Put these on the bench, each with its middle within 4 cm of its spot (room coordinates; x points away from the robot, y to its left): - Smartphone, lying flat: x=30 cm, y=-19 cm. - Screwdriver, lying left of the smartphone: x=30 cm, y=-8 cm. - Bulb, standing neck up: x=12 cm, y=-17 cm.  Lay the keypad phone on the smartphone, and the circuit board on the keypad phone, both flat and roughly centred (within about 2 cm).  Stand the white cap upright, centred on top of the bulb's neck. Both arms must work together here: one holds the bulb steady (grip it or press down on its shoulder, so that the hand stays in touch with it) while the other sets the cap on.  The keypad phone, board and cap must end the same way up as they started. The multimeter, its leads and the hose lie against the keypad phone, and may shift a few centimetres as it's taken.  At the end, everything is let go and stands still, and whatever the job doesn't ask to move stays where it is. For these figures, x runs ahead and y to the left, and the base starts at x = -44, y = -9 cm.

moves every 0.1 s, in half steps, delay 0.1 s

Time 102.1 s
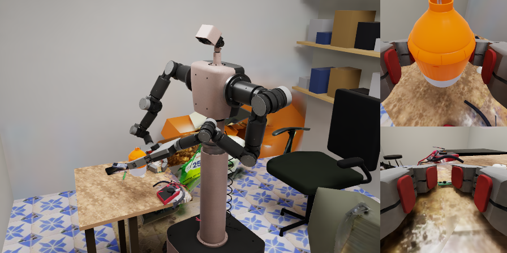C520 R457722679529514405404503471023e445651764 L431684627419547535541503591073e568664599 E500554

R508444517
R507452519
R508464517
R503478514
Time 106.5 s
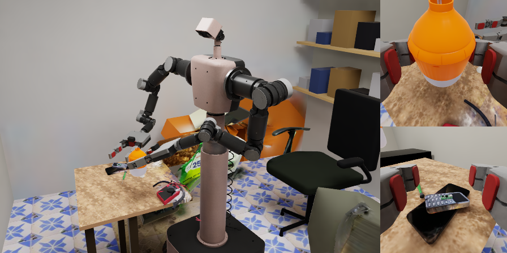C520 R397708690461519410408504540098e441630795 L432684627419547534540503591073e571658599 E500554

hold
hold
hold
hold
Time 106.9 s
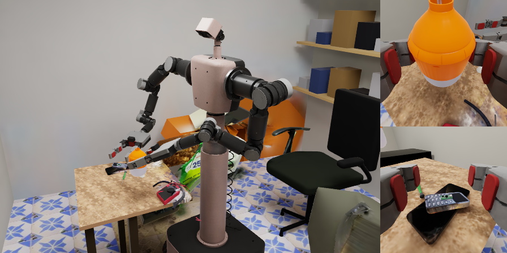C520 R397708690461519410408504540097e441630795 L432684627419547534540503591073e571658599 E500554

hold
hold
R500498500500500500505
hold
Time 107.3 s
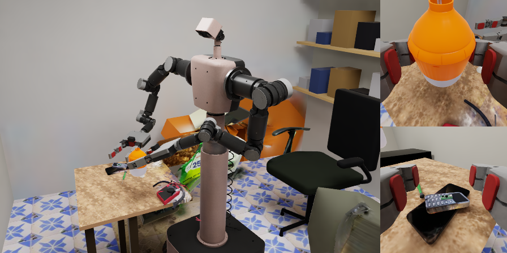C520 R397708690461519410408504540097e441630795 L432684627419547534540503591073e571658599 E500554

hold
hold
hold
R500500500500500500505
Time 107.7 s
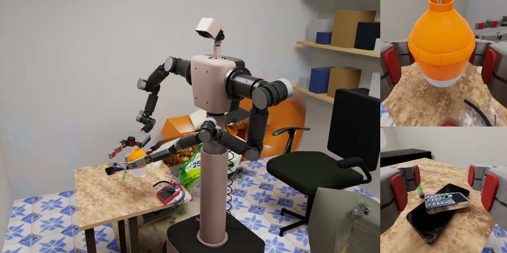C520 R397708690461519410408504540097e441630795 L432684627419547534540503591073e571658599 E500554

hold
hold
hold
hold
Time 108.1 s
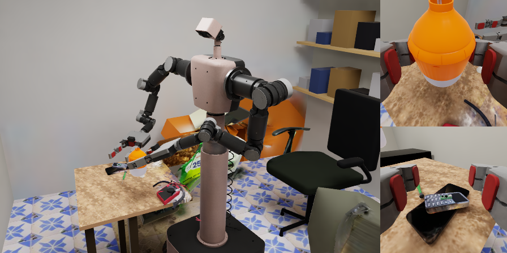C520 R397708690461519410408503540096e441630795 L432684627419547534540503591073e571658599 E500554

R500498500500500500505
hold
hold
hold
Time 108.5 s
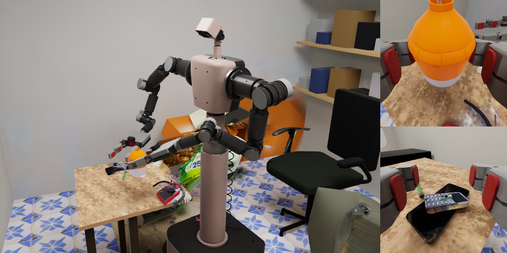C520 R397708690461519410408503540098e441630795 L432684627419547534540503591073e571658599 E500554

hold
hold
hold
hold
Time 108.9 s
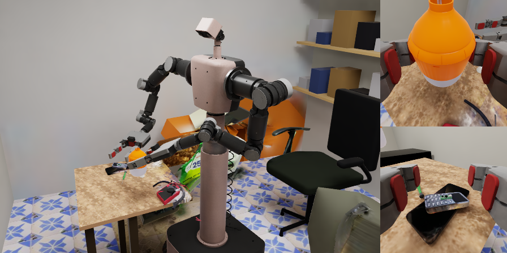C520 R397708690461519410408503540097e441630795 L432684627419547534540503591073e571658599 E500554

hold
hold
hold
hold
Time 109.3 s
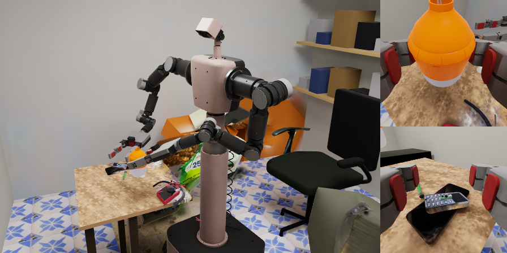C520 R397708690461519410408503540097e441630795 L432684627419547534540503591073e571658599 E500554

hold
hold
hold
hold
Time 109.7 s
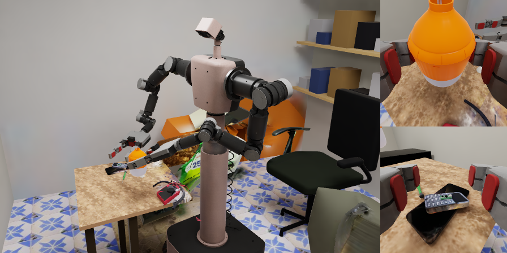C520 R397708690461519410408503540098e441630795 L432684627419547534540503591073e571658599 E500554

hold
hold
hold
hold
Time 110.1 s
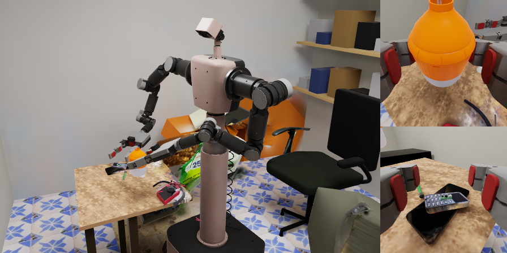C520 R397708690461519410408503540097e441630795 L432684627419547534540503591073e571658599 E500554

hold
hold
hold
hold
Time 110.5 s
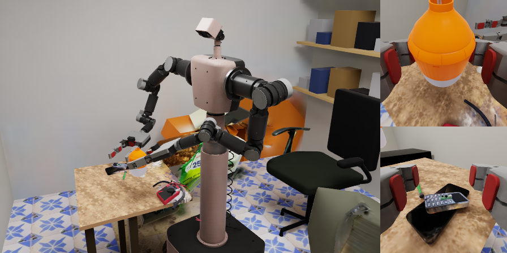C520 R397708690461519410408503540098e441630795 L432684627419547534540503591073e571658599 E500554

hold
hold
hold
R499500502500500500505
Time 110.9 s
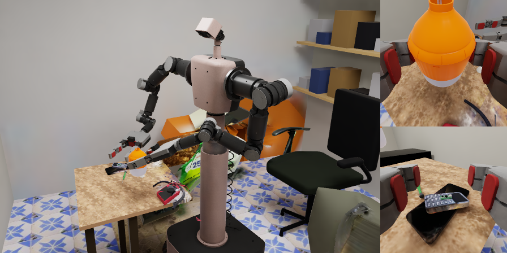C520 R397708690461519410408503540097e441630795 L432684627419547534540503591073e571658599 E500554

hold
hold
hold
R542506470503492499500e498500496
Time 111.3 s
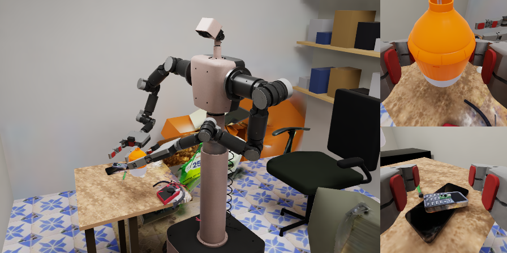C520 R397708691461519410408503540096e441630795 L432684627419547534540503591073e571658599 E500554

R641514411506470499500e494502487
R716508380504454498500e493506481
R682494408503462499500e493504484
R583492462500484500500e495500492
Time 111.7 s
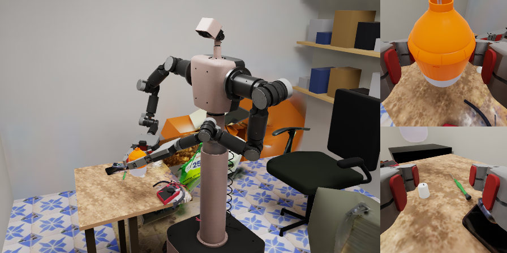C520 R427710674482522404402503519098e440631793 L432684627419547534541503591073e571658598 E500554

R516496493
hold
hold
hold
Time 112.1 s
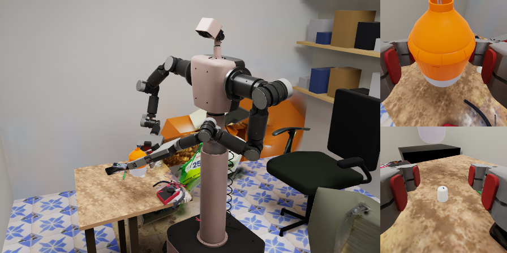C520 R433710671486522404401503515097e439631792 L432684627419547534541503591073e571658598 E500554

hold
hold
R500498500500500500505
hold
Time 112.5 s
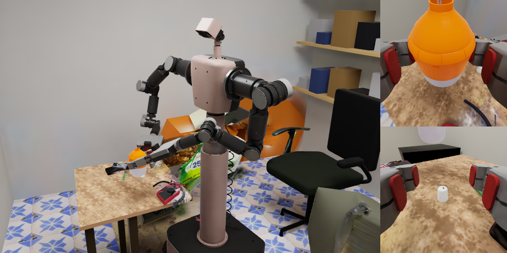C520 R433710671486522404401503515097e439631792 L432684627419547534541503591073e571658598 E500554

hold
hold
hold
hold
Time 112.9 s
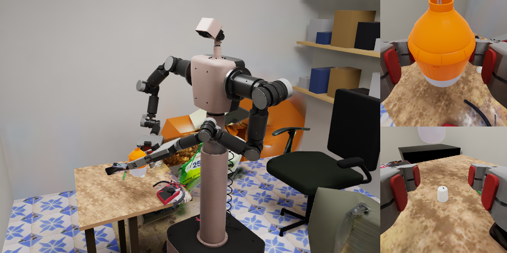C520 R433710671486522404401503515097e439631792 L432684627419547534541503591073e571658598 E500554

hold
hold
hold
hold
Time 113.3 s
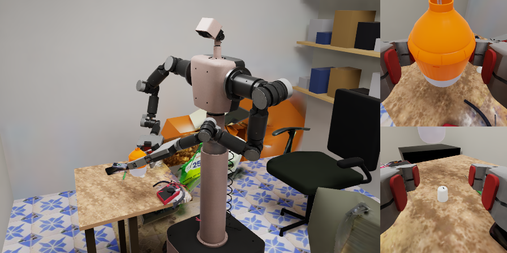C520 R433710671486522404401503515096e439631791 L432685627419547534541503591073e571658598 E500554

R500510496500500500485
R501522494500500500481
R501522494501500498505
R503522495501500498478
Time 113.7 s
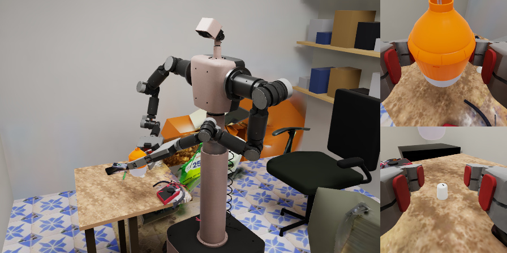C520 R433713671486522404401502515078e440633790 L432684627419547534541503591073e571658598 E500554

R501524494500500500481
R501524494500500500515
R501524494500500500493
R501526494
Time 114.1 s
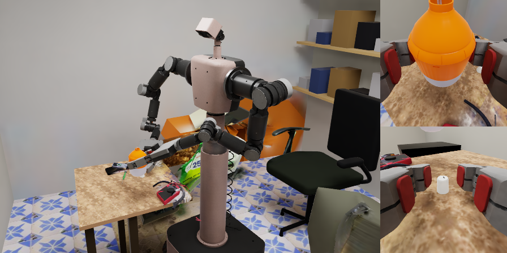C520 R433718670486523404401503515048e442637786 L432684627419547534541503591073e571658598 E500554

R500522493500500500510
R500510496500500500470
R500502496500500500475
R499500497500500500505
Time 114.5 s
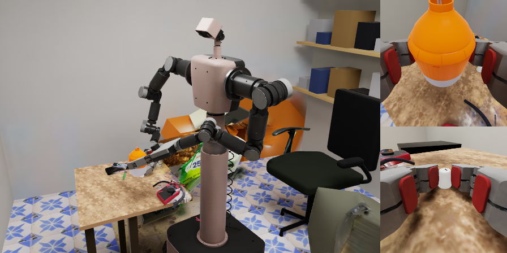C520 R433722669486523404401502515023e444640783 L432684627419547534541503591073e571658598 E500554

hold
R499498497500500500505
hold
R496476502
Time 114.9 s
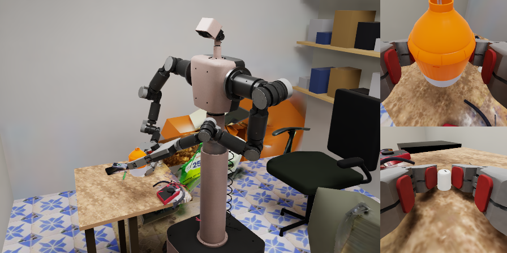C520 R433722668486523404401502515021e443639783 L432684627419547534541503591073e571658598 E500554

R494452506
R467434527
R443430547
R427432556
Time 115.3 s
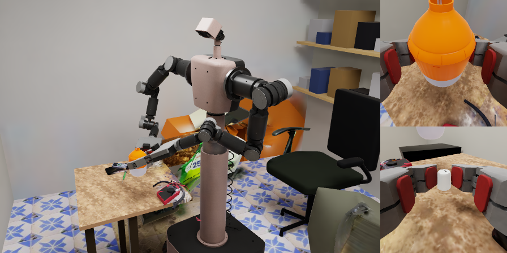C520 R429711671487522403401503514022e439631789 L432685627419547534541503591073e571658598 E500554

R426434558
R425434559
R425432559
R429438553
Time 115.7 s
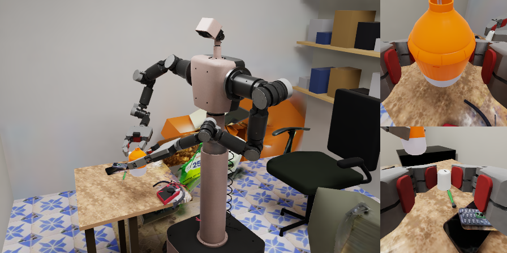C520 R414697683486522404401503515022e433617798 L432685627419547534541503591073e571658598 E500554

R434442549
R454460535
R470474521
R486488510
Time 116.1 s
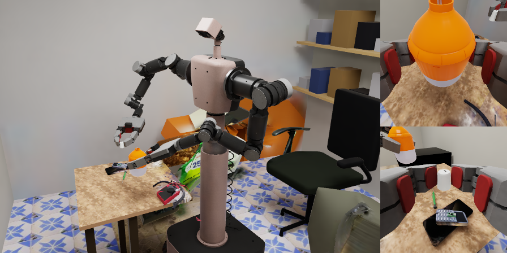C520 R402688692486523404401503515022e432607802 L432685627419547534541503591073e571658598 E500554

R498496499
hold
hold
L493492522501504503500e493498496
L481476580502516508500e480496490
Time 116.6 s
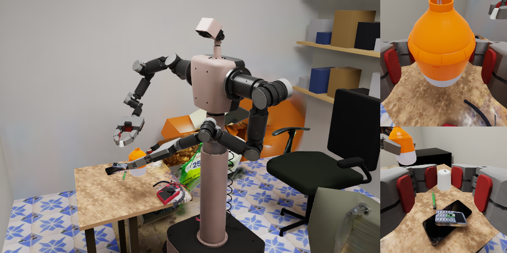C520 R402686693486522404401503515022e432606802 L431684628419547535541503591073e570658598 E500554

L476460648505528515500e465492485
L485454694506538518500e454488479
L506466709505542518500e448484477
L524482692505538515500e450482478
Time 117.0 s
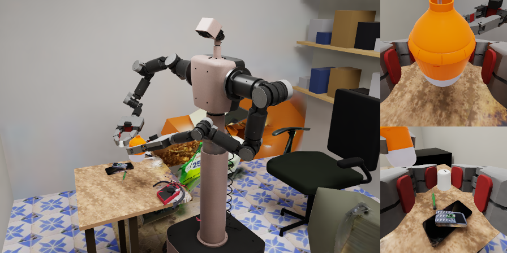C520 R402686692486522404401503515022e431606802 L428677660424536554559505580073e564656595 E500554

L535500659504534509500e453480480
L535512614500526507500e462482486
L522510563500514504500e478488491
L510504525e490494496
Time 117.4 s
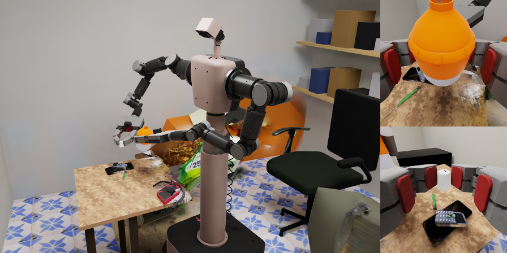C520 R402686692486522404401503515022e431606802 L434677690435530570575508566073e556653591 E500554

L502500504
hold
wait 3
L497498498e499498502
L491496492500496500500e499498502
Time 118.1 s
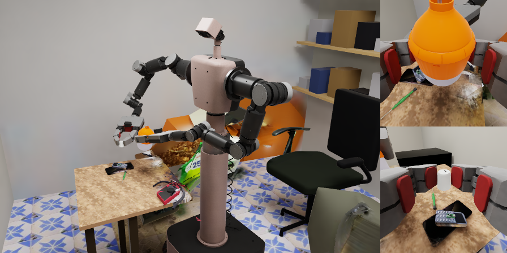C520 R402686692486522404401503515022e431606802 L435678692436530571576509565073e555653591 E500554

L480492483499494502500e499498502
L472488478500492504500e499498502
L462482469502488504500e499498502
L458478462501486506500e499498502
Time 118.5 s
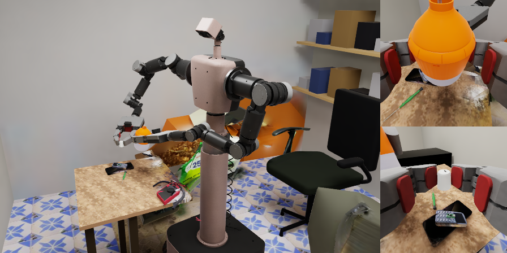C520 R402686692486522404401503515022e431606802 L430676687432529567572510569073e555652591 E500554

L454474457503486507500e498498503
L454468457502486508500e496498502
L452462456504484509500e496496502
L454456460504486509500e496496502
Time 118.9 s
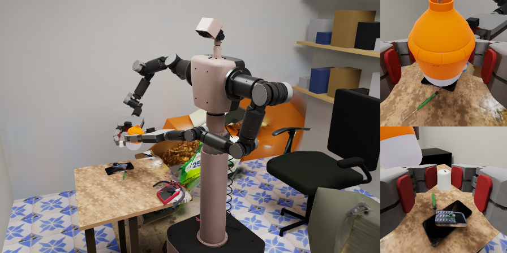C520 R402686692486522404401503515022e431606802 L420670678423524560563511577073e554652591 E500554

L458454462503488511500e495496504
L465448466504490512500e496498502
L471448475504492512500e496498502
L477450483504494512500e496496502
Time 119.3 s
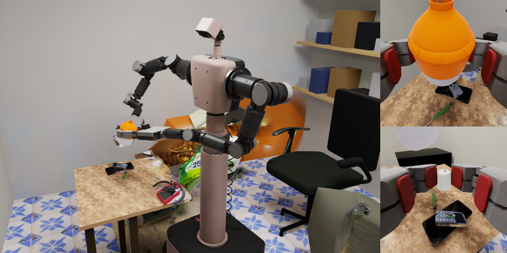C520 R402686692486522404401503515022e431606802 L412660671417516553555514582073e553652592 E500554

L487452494504498512500e498498503
L494458506503500511500e498498503
L501464517502502508500e495496504
L509476527500506507500e494496501
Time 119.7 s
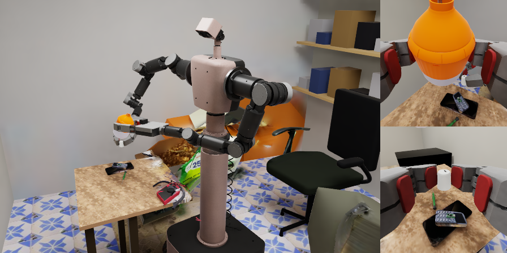C520 R402686692486522404401503515022e431606802 L410650671415507553553515583073e553651593 E500554

L517488537501510506500e496496502
L523502543499512502500e496496502
L529514549497514498500e493494503
L533528553496516495500e495496508
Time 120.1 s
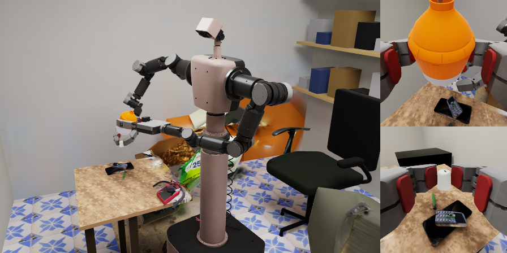C520 R402686692486522404401503515022e431606802 L413648679419505559559516579073e552651593 E500554

L537544554495516492500e500498519
L539560550492514490500e505500527
L548586556488516485500e502500520
L549592547487514483500e499498509
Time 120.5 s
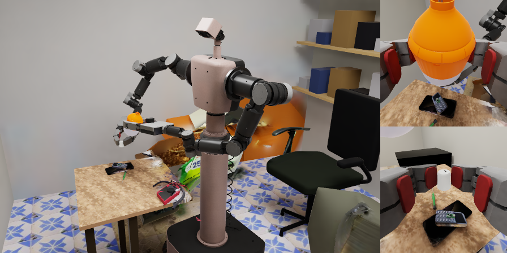C520 R402686692486522404401503515022e431606802 L421658690427512567568515572073e550650594 E500554

L543584534490512482500e497496505
L541586528489512484500e495496504
L541588521488510481500e496496502
L541584514488506481500e498498503
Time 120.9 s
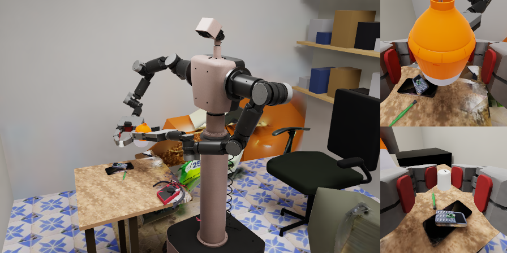C520 R402686692486522404401503515022e431606802 L431677698436527572576510564073e550650595 E500554

L536580506489504484500e499498502
L535574505491506485500e498498503
L532568501491504485500e498498503
L525556497491502487500e499498502
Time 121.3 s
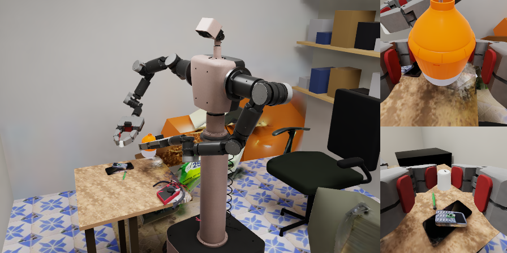C520 R402686692486522404401503515022e431606802 L440694699443540572580505560073e550649596 E500554

L519542496494502491500e499498502
L514530497495500492500e500498500
L508518498e500498500
L503504499e500500500
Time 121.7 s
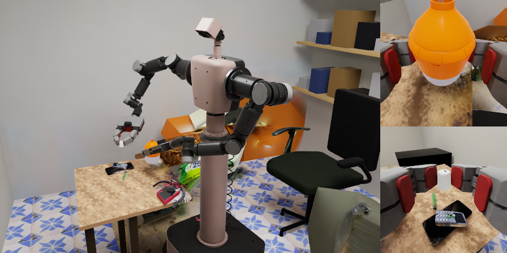C520 R402686692486522404401503515022e431606802 L443703698447547571580502559073e549649596 E500554

hold
hold
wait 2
L500506500
L501512503498500499500
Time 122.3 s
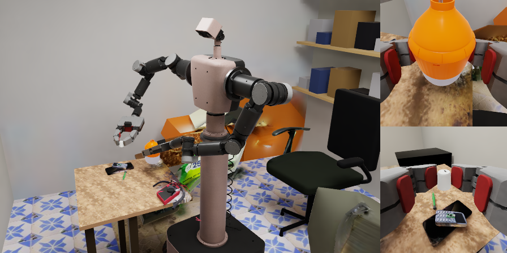C520 R402686692486522404401503515022e431606802 L443703698447547570581503559073e549649596 E500554

L501512503
L501510503498500499500
L501510503e489492495
L499508502498500499500e490492494
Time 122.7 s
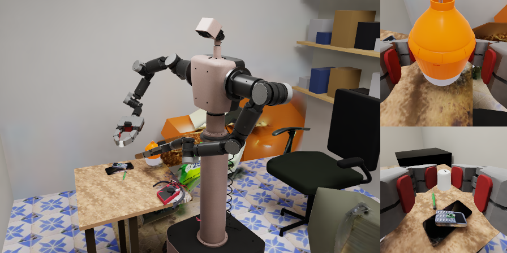C520 R402686692486522404401503515022e431606802 L444706699447548570580502559073e549649597 E500554

L501508503
L501506503
L499504502
L499506502
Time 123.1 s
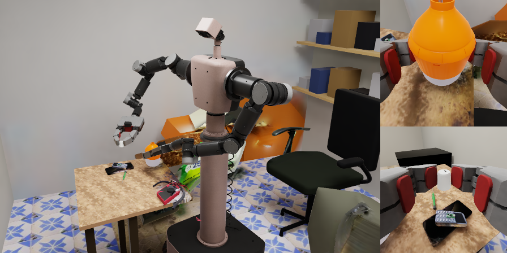C520 R402686692486522404401503515022e431606802 L443707699447549570581503559073e548648597 E500554

L499504502
L502504501498500499500
L500504500
L499502502
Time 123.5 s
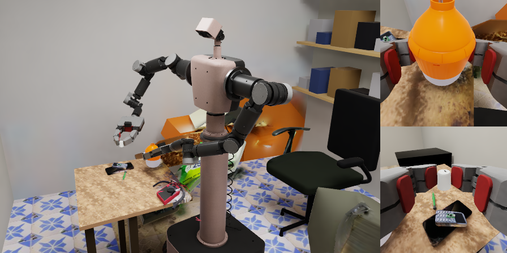C520 R402686692486522404401503515022e431606802 L444709700448550569581502559073e548648598 E500554

L501502503
L499504502
L499504502
L499502502
